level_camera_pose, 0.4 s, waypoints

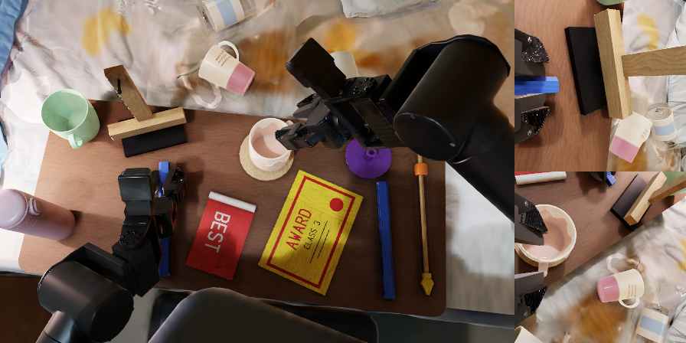R 62 726 284, -42 86 29, 60 3 80, 32. L -190 842 216, -2 67 74, 100 0 3, 20. Camera 925, 0 97 26, 100 0 0
R515682321458586529560503580032 L453711304498567574600500503020

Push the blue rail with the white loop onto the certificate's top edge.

R520682317468588535581506558038 L453711304498567574600500503000
